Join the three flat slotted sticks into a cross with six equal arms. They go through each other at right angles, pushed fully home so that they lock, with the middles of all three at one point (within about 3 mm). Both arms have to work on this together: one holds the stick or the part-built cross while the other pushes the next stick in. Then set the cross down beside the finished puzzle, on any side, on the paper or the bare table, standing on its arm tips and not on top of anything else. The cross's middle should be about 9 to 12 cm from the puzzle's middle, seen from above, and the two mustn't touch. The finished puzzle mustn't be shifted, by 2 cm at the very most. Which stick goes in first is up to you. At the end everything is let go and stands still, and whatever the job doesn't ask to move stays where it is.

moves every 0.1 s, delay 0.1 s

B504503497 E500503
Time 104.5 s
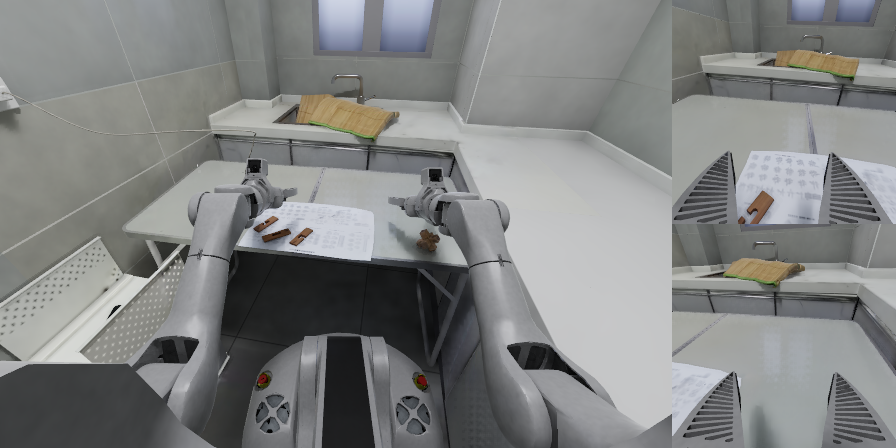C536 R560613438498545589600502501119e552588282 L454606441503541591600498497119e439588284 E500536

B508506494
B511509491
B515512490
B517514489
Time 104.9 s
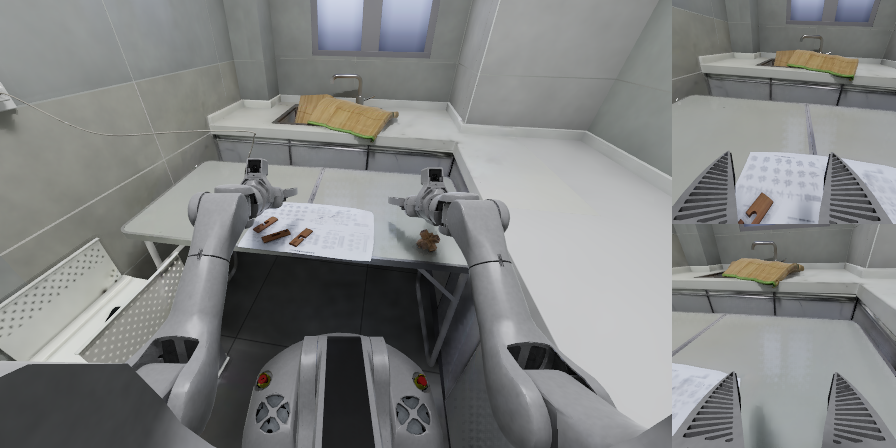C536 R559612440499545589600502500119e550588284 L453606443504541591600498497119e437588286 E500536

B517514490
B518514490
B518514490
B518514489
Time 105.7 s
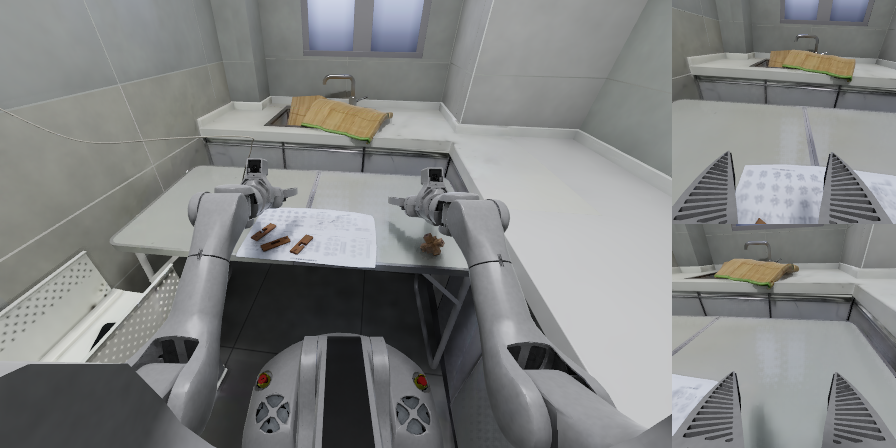C537 R559611436498545589600502501119e551586280 L453604439503541591600498497119e438586282 E500536

B517514490
B518514490
B518514490
B518514489
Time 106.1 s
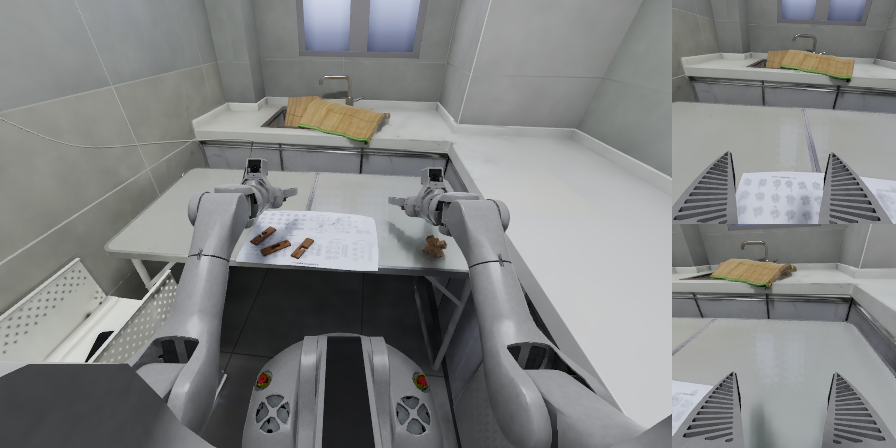C536 R558613439498545589600502501119e550589283 L451607441503541591600498497119e437588284 E500536

B518515489
B518515489
B517515490
B517515490
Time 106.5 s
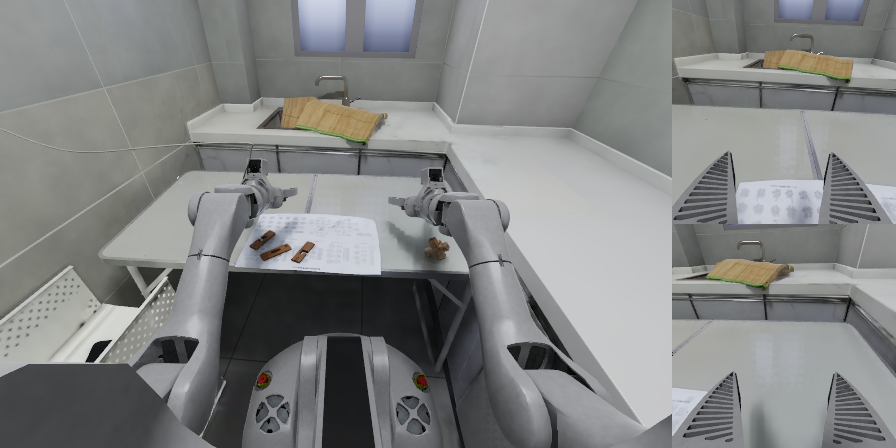C536 R559619437499545589600502500119e549595281 L452613442504541591600498496119e436594284 E500536

B517515490
B518514490
B518514489
B518514489
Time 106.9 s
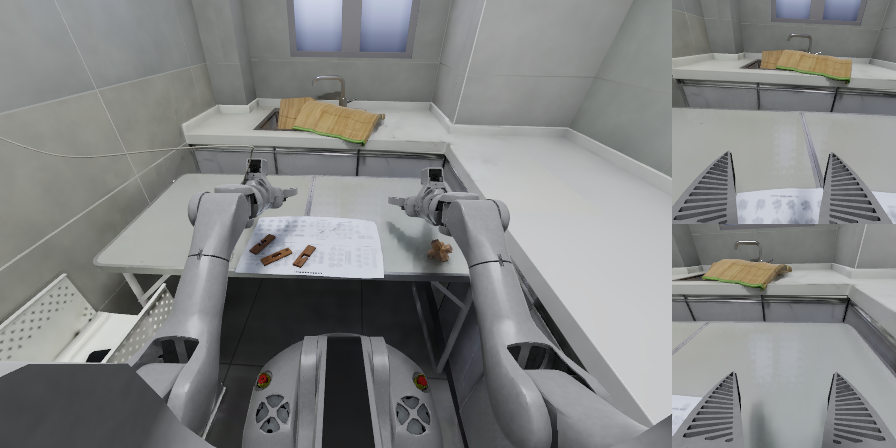C536 R558615438499545589600502501119e549591282 L452609442504541591600498497119e436591284 E500536

B518515489
B517515490
B517515490
B517515490
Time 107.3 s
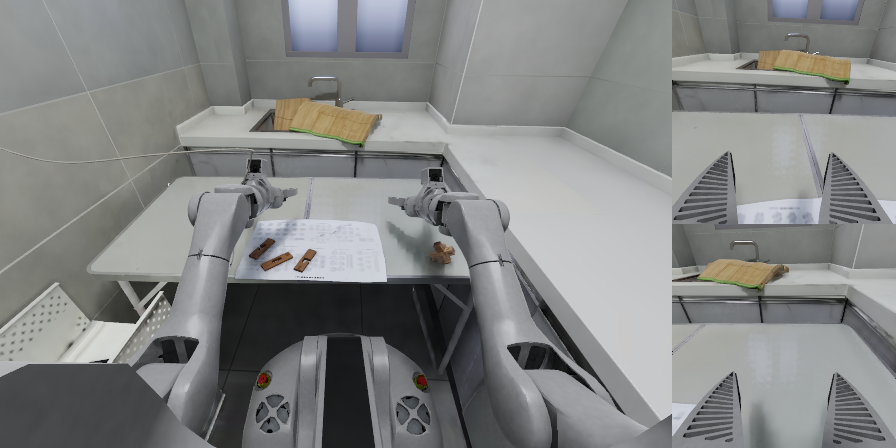C536 R561612436499545589600502500119e552587280 L455605439504541591600498496119e439587282 E500536

B517515489
B518514489
B518514489
B518514490
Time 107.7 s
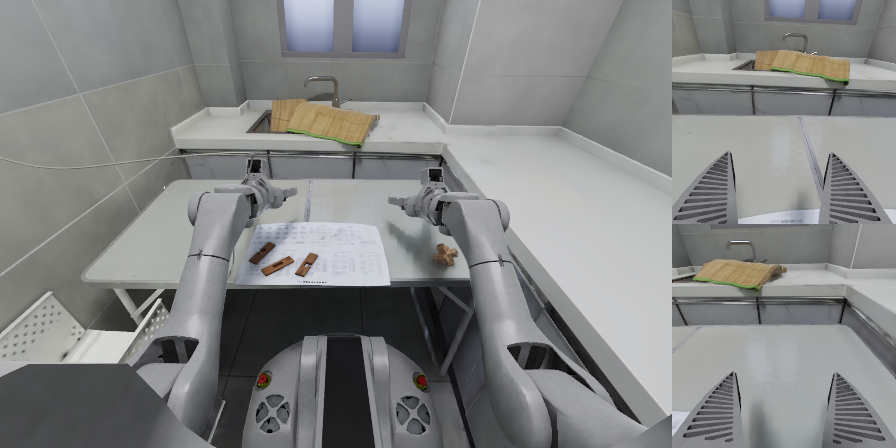C536 R559614440498545589600502501119e550590284 L452608443503541591600498497119e437590286 E500536

B518515490
B517515490
B517515490
B517515489
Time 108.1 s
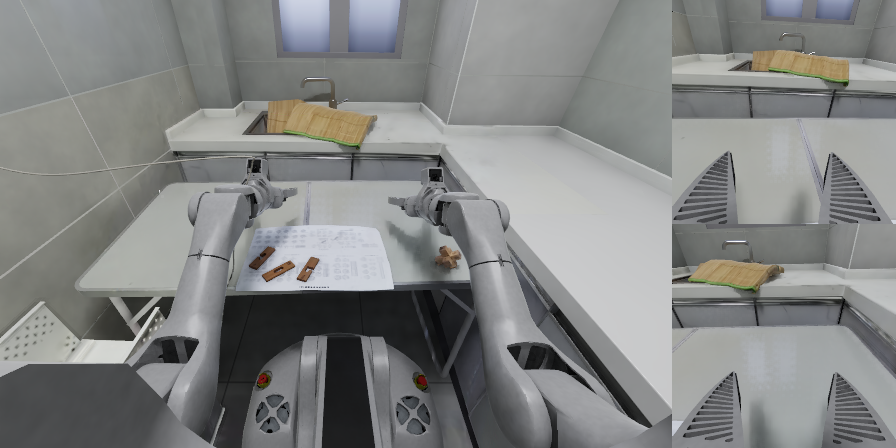C536 R560615442499545589600502501119e550591286 L453609445504541591600498497119e437591288 E500536

B517515489
B518515489
B518515489
B518515490
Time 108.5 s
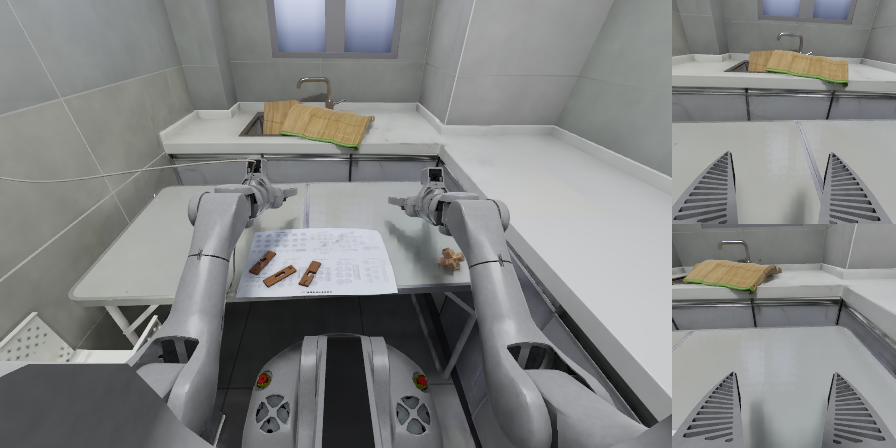C537 R558617438499545589600502500119e549592281 L452611441504541591600498496119e436592284 E500536

B518515490
B517515490
B517515489
B517515489
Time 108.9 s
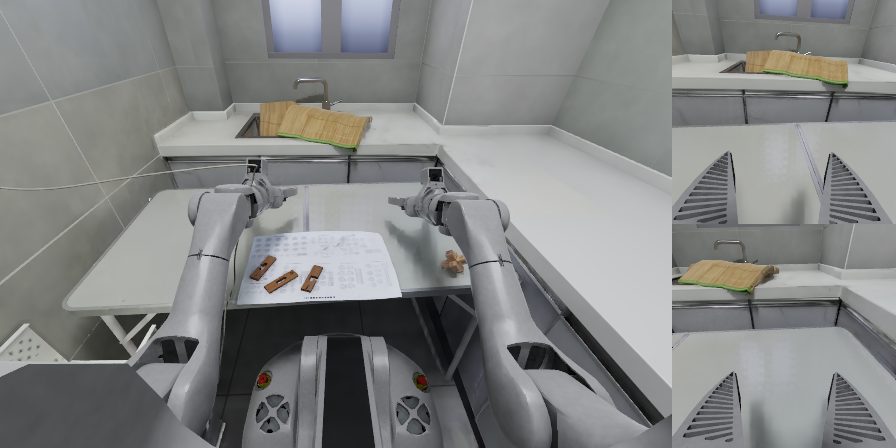C536 R558612439498545589600502501119e549588283 L452606442503541591600498497119e436588285 E500536

B517514489
B517514490
B517514490
B517515490
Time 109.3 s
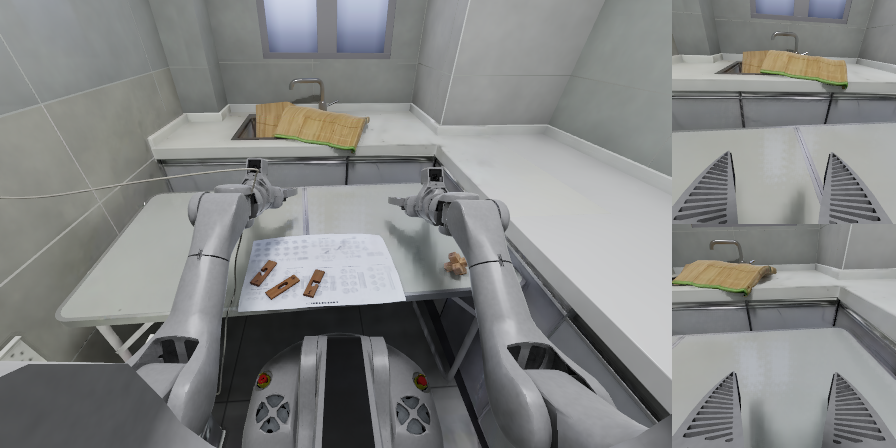C536 R558615437499545589600502500119e548590281 L452608441504541591600498496119e435590284 E500536

B517515489
B518515489
B518515489
B518515490
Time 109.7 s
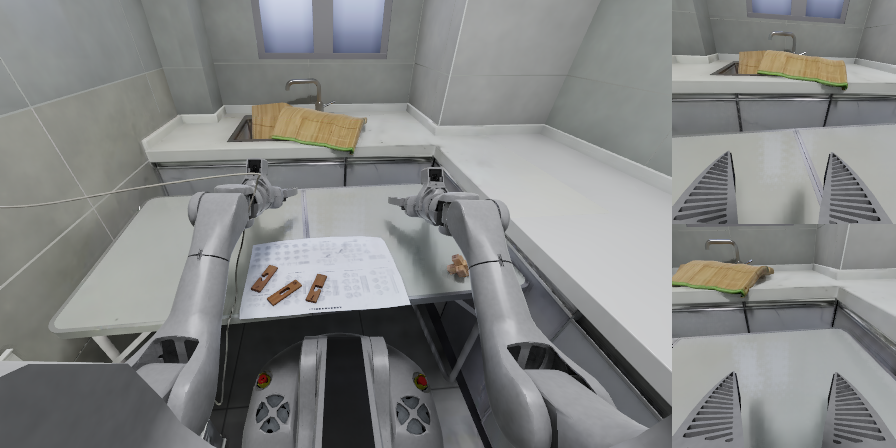C536 R561614439499545589600502501119e552589283 L455607443504541591600498497119e439589285 E500536

B517515490
B517515490
B517515490
B517515489
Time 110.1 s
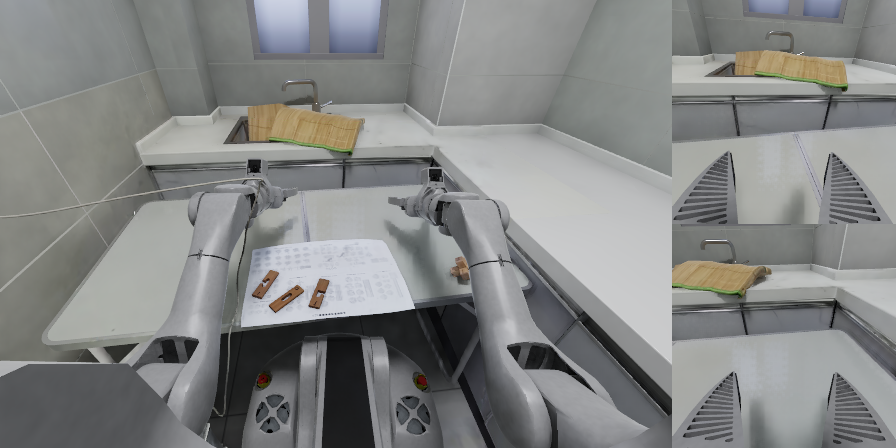C536 R560614441497545589600502502119e554589285 L454607443502541591600498498119e441589285 E500536

B517515489
B517515489
B517515490
B517515490
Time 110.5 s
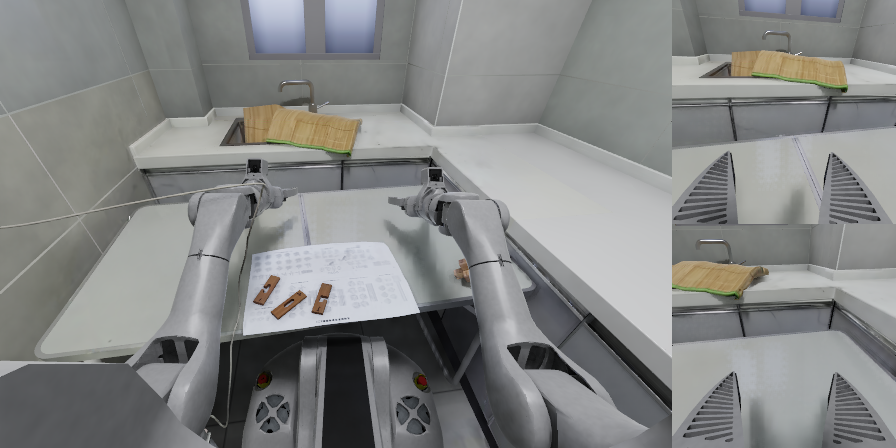C537 R558619440498545589600502501119e549595283 L451613442503541591600498497119e436595285 E500536

B514512493
B510509496
B506506498
B503504499
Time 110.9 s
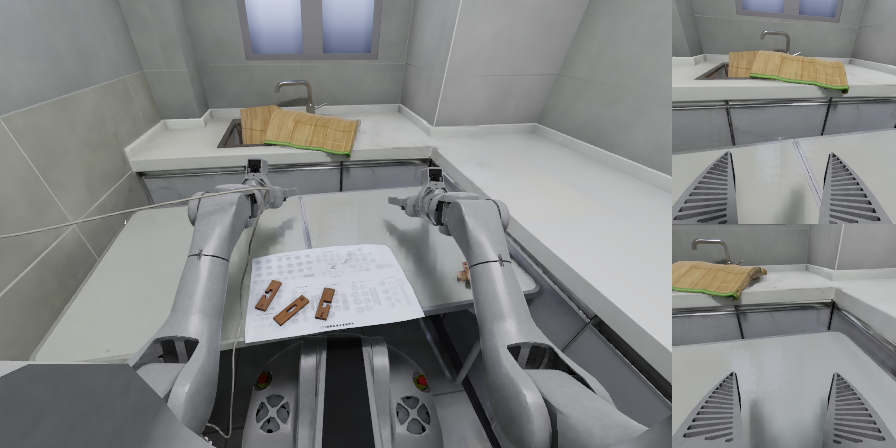C536 R559613441498545589600502502119e552589285 L453607444503541591600498498119e439589286 E500536

hold
hold
hold
R494499493500493496460 L500501491498502501460
R487499486499486492460 L500501482495504502460
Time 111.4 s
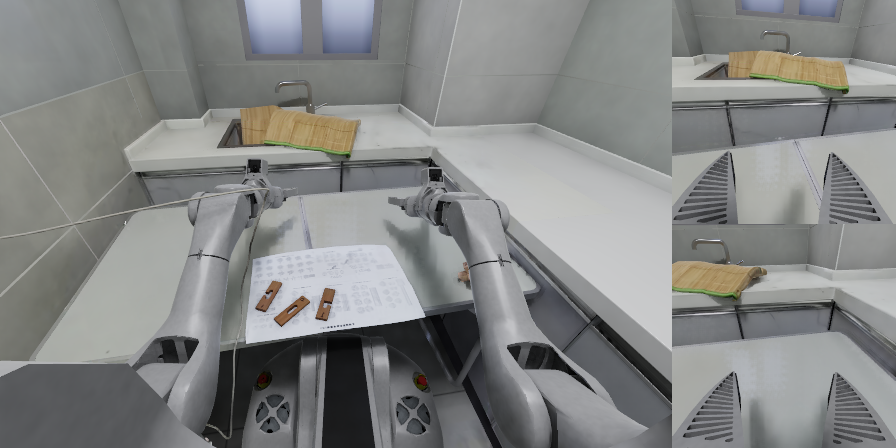C536 R558612440495545589600501505099e555589284 L453607442503542591600499497099e438589285 E500536

R488501483499483490460 L501503477494504503460
R489501483499483489475 L501503477494504503476
R489501482499484489485 L501504477494505502485
R488500482499484490500 L501503477494505502500
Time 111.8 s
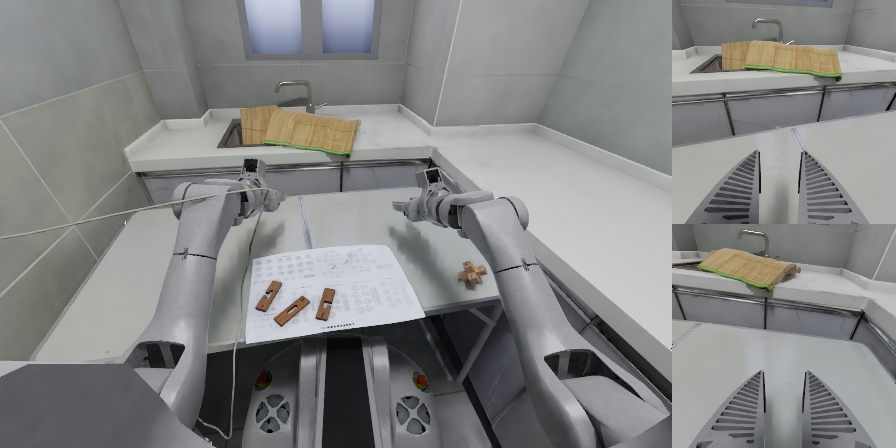C536 R552612434480548585595487529049e569591282 L453607433507550586600502491049e434588284 E500536

R488500482499483490500 L501503477494505503500
R488499483499483490500 L501503477494505503500
R488496485500483489500 L500503477493505503500
R487495485500483489500 L500502477493505503500
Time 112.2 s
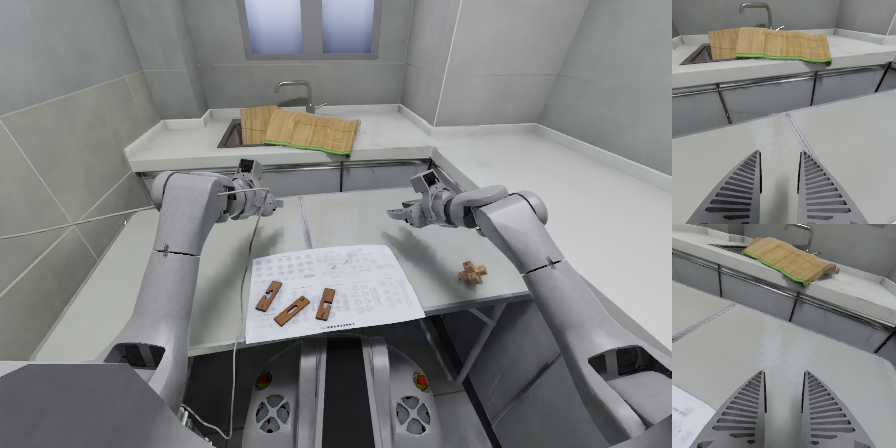C536 R545613426467554578582476552049e582589281 L453609424511558581599504484049e427586284 E500536

R488495485500483490500 L500500478494504503500
R489495485501483490500 L495502477493503504500
R488495485501483490500 L491503472492503505500e437457503
R487496485500483490500 L488502468491504506500e442455502
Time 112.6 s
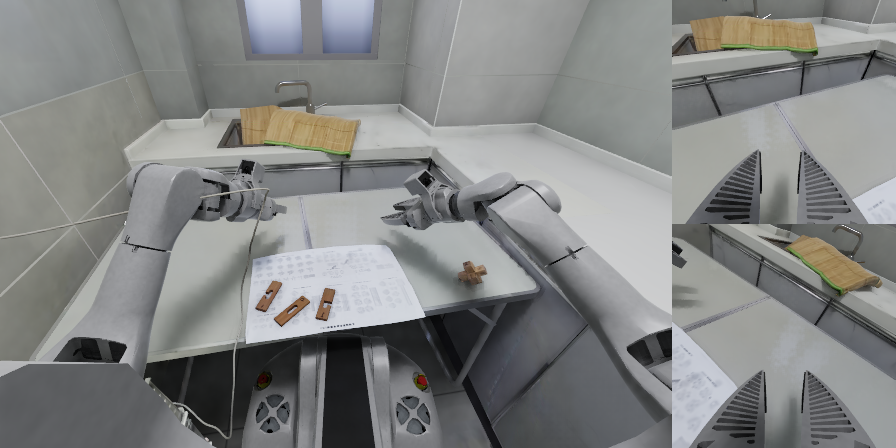C536 R539613418456560568563466570049e594583283 L457610417516562577597503477049e414579284 E500536

R488495486500483490500 L486502467491505506500e449455501
R489495487501483489500 L485501468491504506500e458458501
R489494487501483489500 L485500474493504506500e469464501
R489494487500483490500 L487498481495503505500
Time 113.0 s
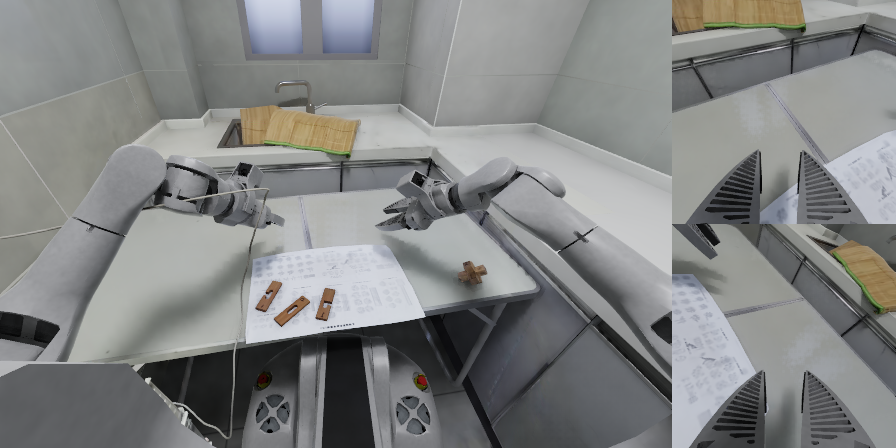C536 R532613411450567555538460583049e601577287 L455611405518572567595506469049e400566284 E500536

R489494487500483490500 L494499481495503504500
R488494487501483490500 L497501480495504504500e484473501
R487493487501483490500 L495500480495504504500e483472501
R487494487500483490500 L493497482495504503500
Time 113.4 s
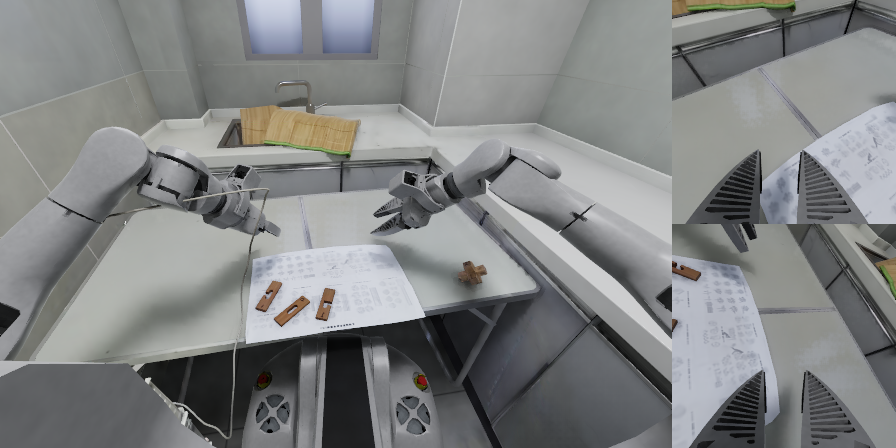C536 R527613404448575541511458590049e603570293 L455612395518578560593507463049e393557284 E500536

R487494487500483491500 L495498482495504503500
R486493487501483491500e503478519 L496501480495504504500
R485494486501483491500e502476520 L496500480495504504500e488469501
R488490489501483490500 L497499480495504503500e488467501
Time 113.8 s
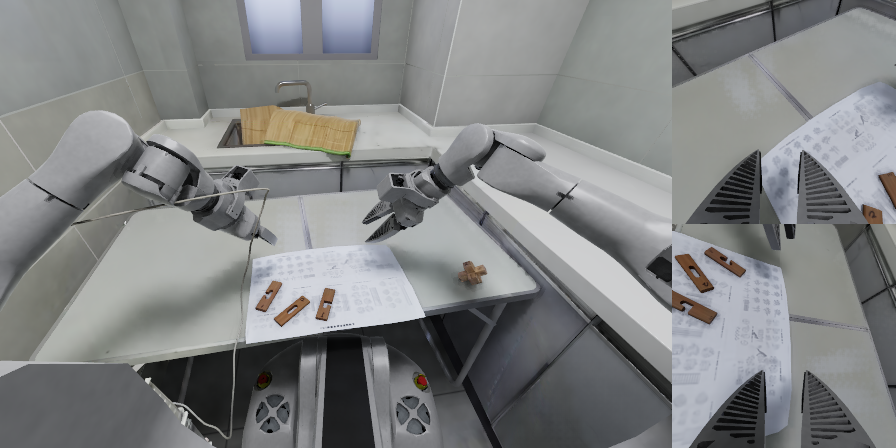C536 R521613397450582528483459590049e603564300 L455614386519584551590506456049e389549285 E500536

R487491488501483490500 L495495483496504503500
R484493487501483491500 L497497482495504503500
R484494486500482491500e493474522 L497499480495504503500e494473502
R484495486500482491500e492470523 L496499481495504503500e494471501
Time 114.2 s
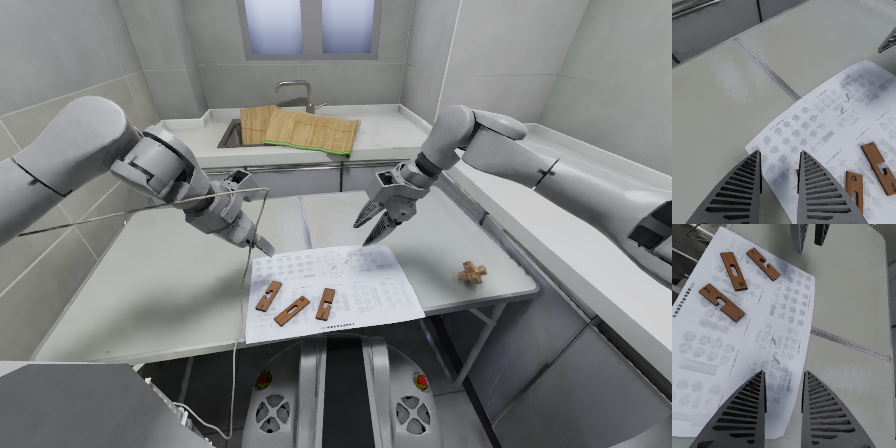C536 R515614389457589514456465583049e599557308 L455614377519588543587505450049e387539285 E500536

R486487492502483491500 L496495483496504503500
R484490488501483491500 L498495483496504503500
R483494485500482490500 L498499480495505503500
R484491487500482491500e485459523 L498499481495505503500e498477503
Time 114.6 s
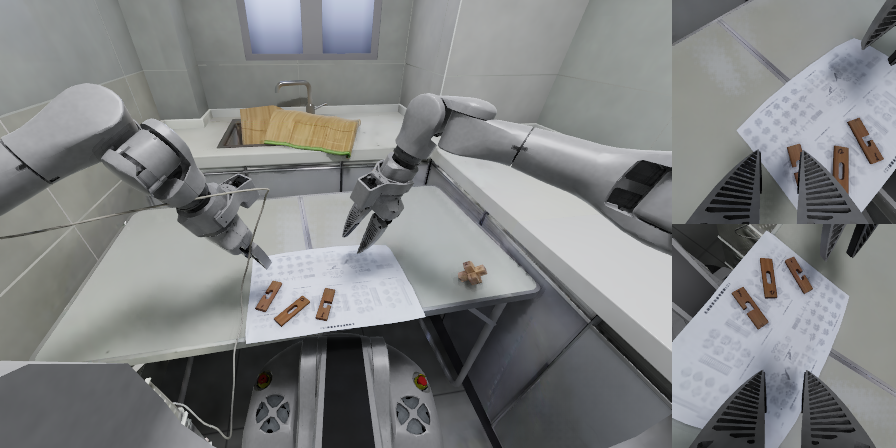C536 R510613382467594504433474569049e594546316 L455614368518592535583504445049e385531286 E500536

R484488490501482491500 L499499480495505503500e498475503
R483487491502483491500 L499492485496504502500
R482491487501482491500 L500494484496504502500
R483492487501482491500 L498497482496504503500
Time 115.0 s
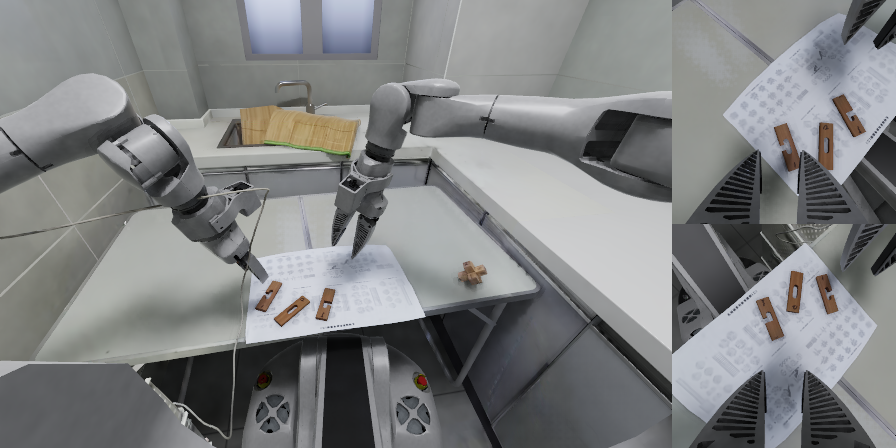C536 R505611376480598497415484551049e586533324 L455615359517595525579502439049e385523288 E500536

R483492486500482491500 L498497482496504503500
R482493485500482490500e463464511 L498497483495504503500
R483506488501483491500 L499501486496504502500
R484516492501486494500 L500502493499503501500
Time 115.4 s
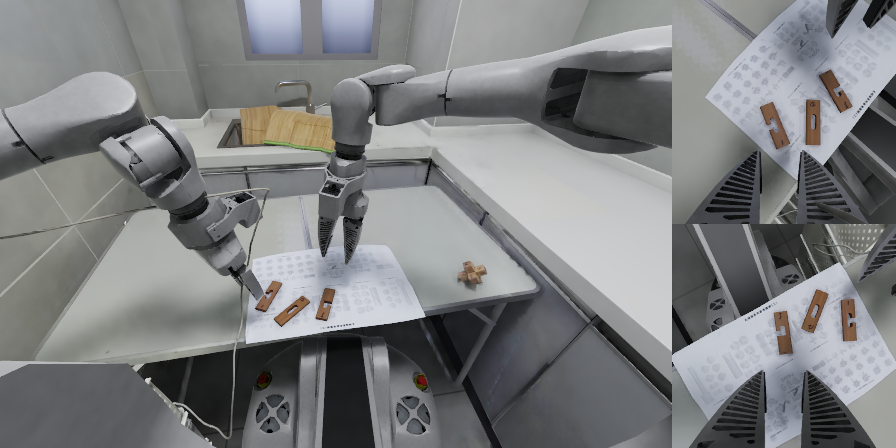C536 R499611371494600493404496529049e574523328 L455617350515597516576499435049e386518290 E500536

R492519492500491496500 L500504494499502501500
R497520494500496498500e489494501 L500507496e501493502
R500520498e493491501 L500507499e500492501
R498512502 L501501505
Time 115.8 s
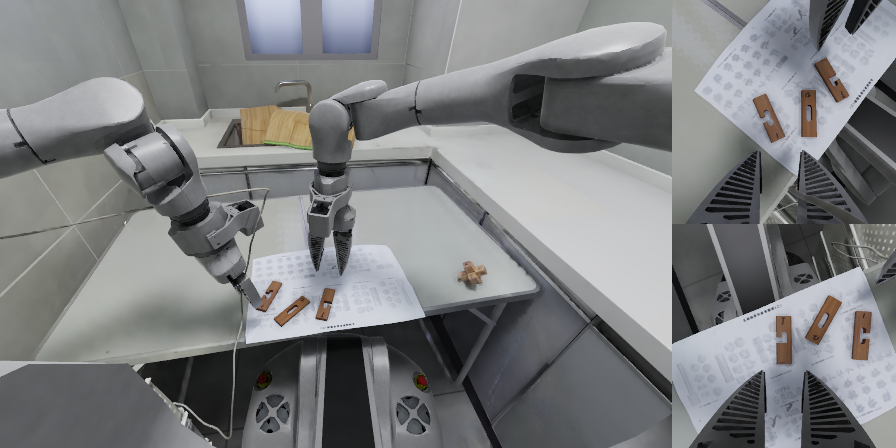C536 R497620369498600493402500522049e568523329 L454620348514598514574499433049e386516290 E500536

R498511500 L501502503
R499512500 L501504500
R500512499e492491501 L501504499
R501510499e492487501 L501504499e500494501
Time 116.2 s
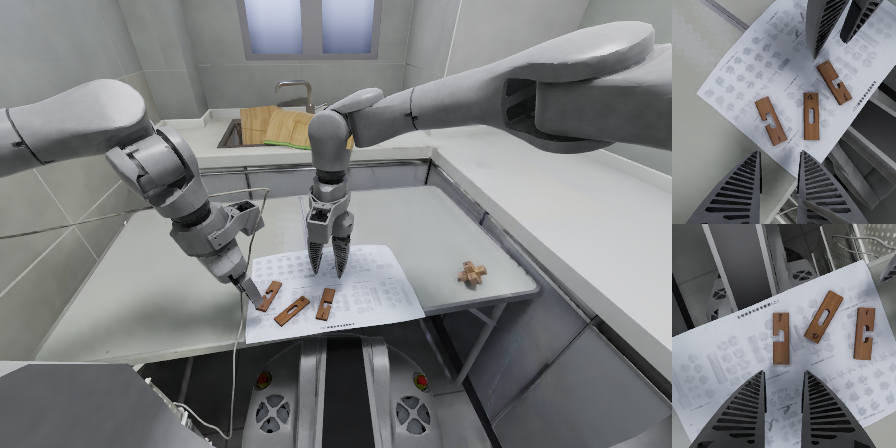C536 R497626368499600492403500523049e567522329 L454621349514598515574500433049e386515290 E500536

R497501503 L501503500e500492501
R498503501 L501497505
R500506499 L500499504
R500507499e493494500 L500502501
